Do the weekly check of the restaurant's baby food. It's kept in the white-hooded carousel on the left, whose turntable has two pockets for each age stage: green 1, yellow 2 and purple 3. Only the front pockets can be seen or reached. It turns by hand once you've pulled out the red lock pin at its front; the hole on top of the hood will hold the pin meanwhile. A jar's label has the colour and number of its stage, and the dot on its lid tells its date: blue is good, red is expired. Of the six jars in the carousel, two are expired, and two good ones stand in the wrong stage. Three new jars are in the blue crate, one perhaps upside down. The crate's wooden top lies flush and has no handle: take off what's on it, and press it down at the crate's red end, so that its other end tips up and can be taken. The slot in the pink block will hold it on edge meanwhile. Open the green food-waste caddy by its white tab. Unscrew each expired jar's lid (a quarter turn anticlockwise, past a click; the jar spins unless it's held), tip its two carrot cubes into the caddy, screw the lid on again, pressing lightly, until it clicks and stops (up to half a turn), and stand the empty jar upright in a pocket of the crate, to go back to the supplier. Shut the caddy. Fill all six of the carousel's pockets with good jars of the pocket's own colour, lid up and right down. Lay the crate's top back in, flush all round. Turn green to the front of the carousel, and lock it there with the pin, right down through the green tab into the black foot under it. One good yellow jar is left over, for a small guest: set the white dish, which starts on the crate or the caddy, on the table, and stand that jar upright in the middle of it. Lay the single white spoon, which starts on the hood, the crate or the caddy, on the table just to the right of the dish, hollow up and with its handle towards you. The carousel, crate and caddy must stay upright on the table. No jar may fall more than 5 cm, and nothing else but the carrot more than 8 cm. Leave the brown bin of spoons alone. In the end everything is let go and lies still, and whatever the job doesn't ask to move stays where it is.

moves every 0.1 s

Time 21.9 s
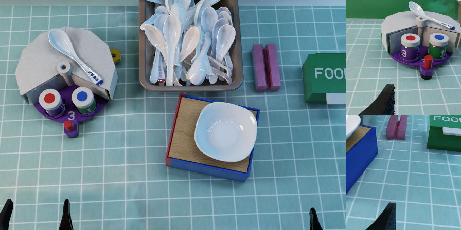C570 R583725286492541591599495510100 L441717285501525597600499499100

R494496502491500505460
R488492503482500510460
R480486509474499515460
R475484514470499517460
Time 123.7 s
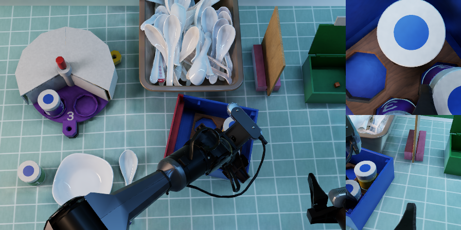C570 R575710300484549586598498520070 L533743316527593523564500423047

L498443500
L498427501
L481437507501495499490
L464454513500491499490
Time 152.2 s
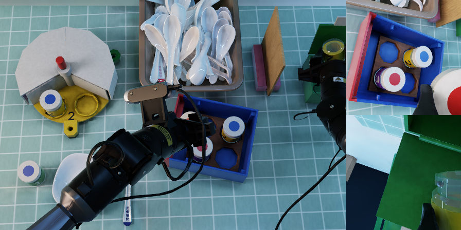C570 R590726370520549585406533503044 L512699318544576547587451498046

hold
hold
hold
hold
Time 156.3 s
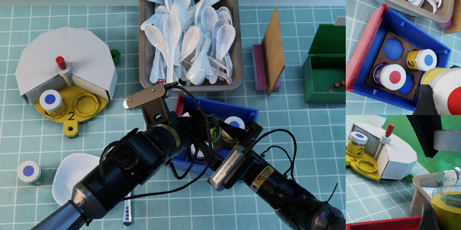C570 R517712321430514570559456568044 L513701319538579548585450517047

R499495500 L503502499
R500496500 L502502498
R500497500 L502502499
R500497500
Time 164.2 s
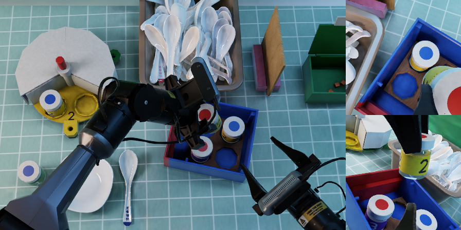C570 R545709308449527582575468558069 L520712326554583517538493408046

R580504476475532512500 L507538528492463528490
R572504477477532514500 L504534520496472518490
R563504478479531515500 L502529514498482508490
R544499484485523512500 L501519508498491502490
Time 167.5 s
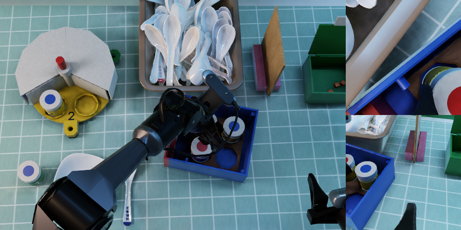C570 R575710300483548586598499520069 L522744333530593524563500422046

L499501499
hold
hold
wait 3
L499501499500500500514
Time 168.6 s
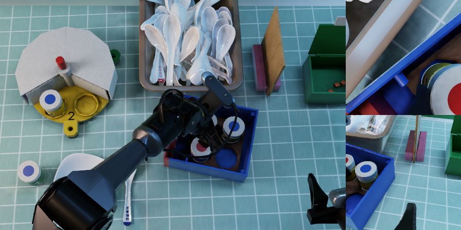C570 R575710300483548586598499520069 L521745333529593523562499422052

L501497501
L501498501
L501485501
L502471500
L512464498501505499500
L521463495501511498500
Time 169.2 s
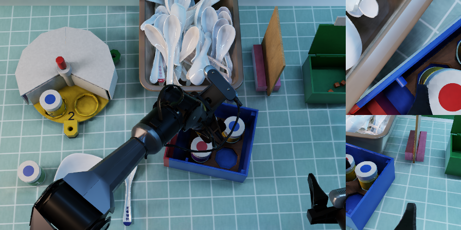C570 R575710300483548586598499520069 L523737334531592523561500421052

L530475491502517498500
L538486487502521497500
L534497487501518498500
L526502489500514499500
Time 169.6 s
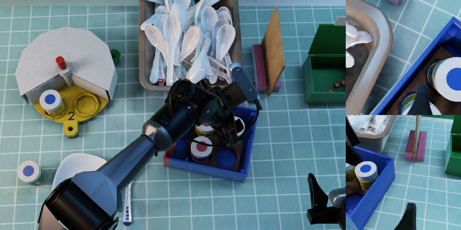C570 R575710300483548586598499520069 L533731332539590520544500410052

L514502492499508500500
L507502495499504501500
L504501496
L503502496
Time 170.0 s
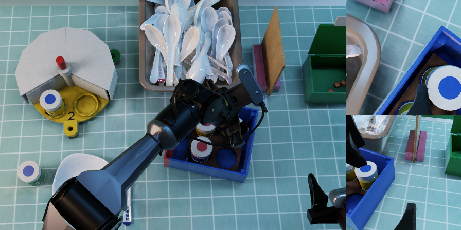C570 R575710300483548586598499520069 L535731332540590518541500409052

L502502496
L502502496
L502502497
L501501498
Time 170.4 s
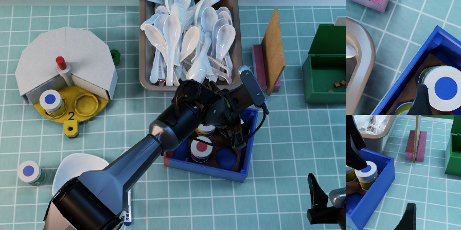C570 R575710300483548586598499520069 L536732331540590517540500408052

hold
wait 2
L500510500
L501520500
L501528501
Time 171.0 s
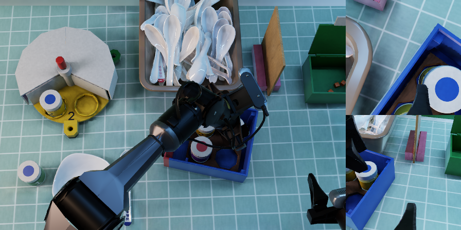C570 R575710300483548586598499520069 L536735331539590517540500408052

L501532500
L501527500
L502521500
L502512500
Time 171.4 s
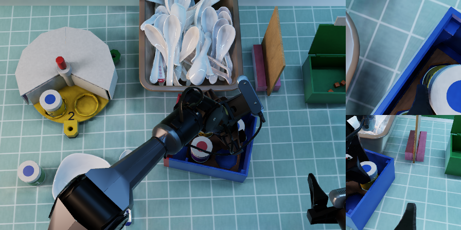C570 R575710300483548586598499520069 L536743331539591517539500408052

L501507500
L501504499
L501503499
L501502499
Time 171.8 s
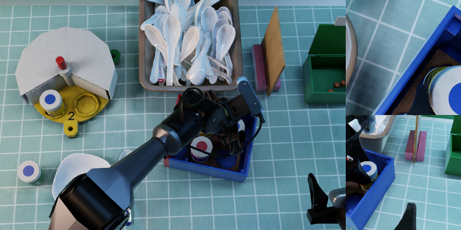C570 R575710300483548586598499520069 L536744331539591517539500408052

L501502499
L501502499500499499460
L500501500500499499460
L500501500500499499460
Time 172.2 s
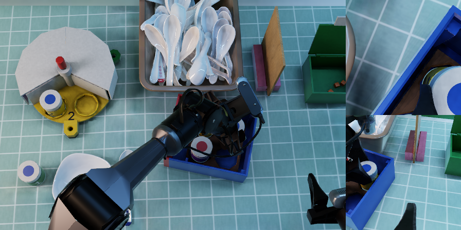C570 R575710300483548586598499520069 L536744330540590517540500408047

L500501500500500499460
L500501500500500500460
L499483500
L498464499
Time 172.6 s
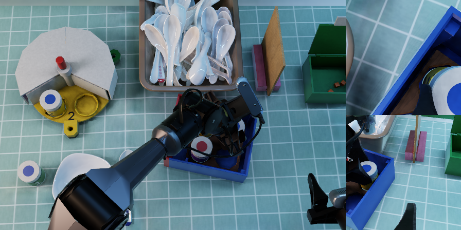C570 R575710300483548586598499520069 L536743330540590516540499408047

L497444499
L497427501
L480434505501493500490
L463450508500487501490
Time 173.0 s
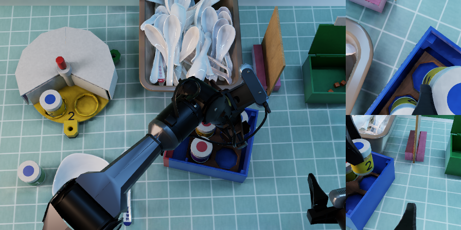C570 R575710300483548586598499520069 L534726329539591516542498409047

L441469513499479502490
L426480518499473502490
L419486520500470502490
L419485521502470501490
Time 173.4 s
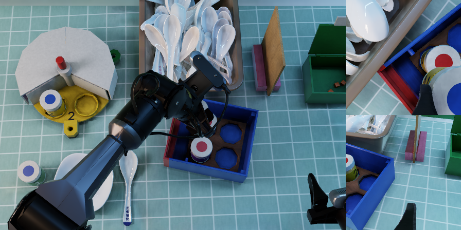C570 R575710300483548586598499520069 L512722333530593522566497425047

L421486521503470500490
L421487521504469499490
L421491521505468499490
L420493521505468499490
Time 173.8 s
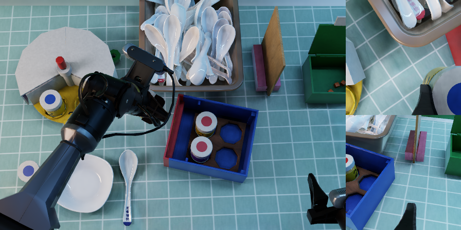C570 R575710300483548586598499520069 L486721337520593532588498452047

L420495520505468499490
L420496520505469500490
L429499518505471500490
L437501516506474500490
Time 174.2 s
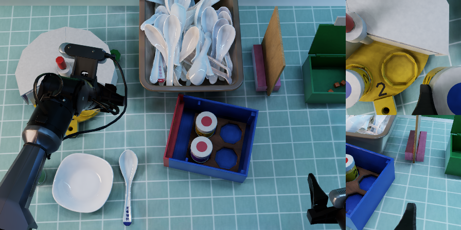C570 R575710300483548586598499520069 L462723342507592538599499485047

L459505512505483500490
L476508509505492500490
L489502507504497500490
L494498506503499500490
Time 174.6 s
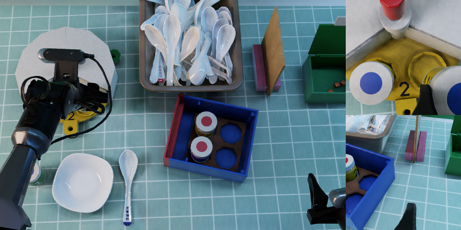C570 R575710300483548586598499520069 L455727343503591541600499495047

L496495505
L496494505
L496495504
L496495504
L497495504
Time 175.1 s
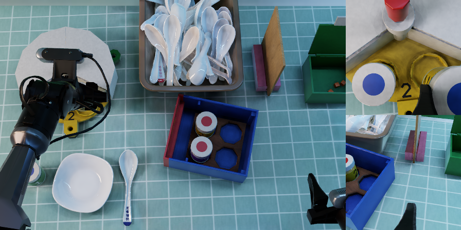C570 R575710300483548586598499520069 L454727344503591541600499496047

L498495503
L499496503
L500496502
L500496502
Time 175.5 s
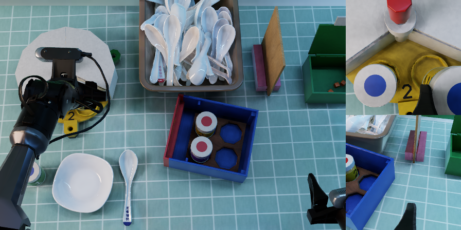C570 R575710300483548586598499520069 L454727344503591542600499496047

L500497501
L500498501
hold
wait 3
L499509503
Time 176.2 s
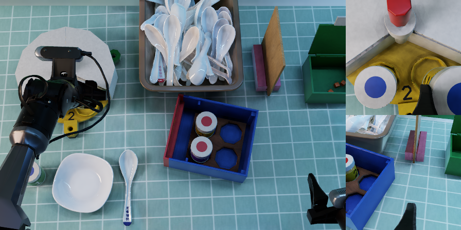C570 R575710300483548586598499520069 L454726344503590542600499496047

L498519506
L498528505
L498537501
L499535497
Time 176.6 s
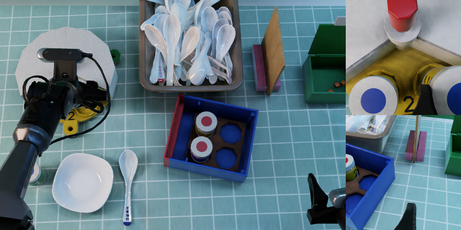C570 R575710300483548586598499520069 L453732347503590544600499496047

L499530497
L499524497
L499521497
L499516497
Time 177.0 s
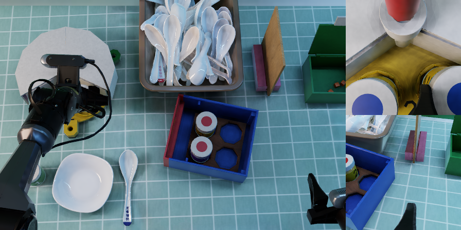C570 R575710300483548586598499520069 L453738347503590544600499495047

L499512496
L499509496
L499509496
L499509496
